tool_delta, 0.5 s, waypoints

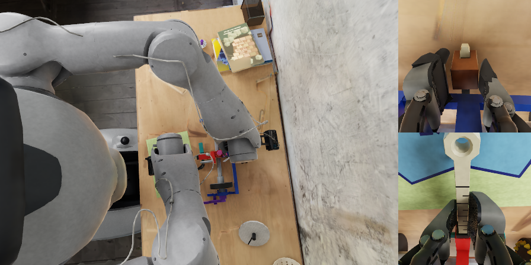R -50 926 70, 12 99 -1, -14 3 99, 11. L 165 905 100, 20 98 3, 13 0 -99, 28. Camera 949, 0 98 19, 100 0 0

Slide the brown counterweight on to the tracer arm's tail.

R499500500500500500489 L502501503500494500472
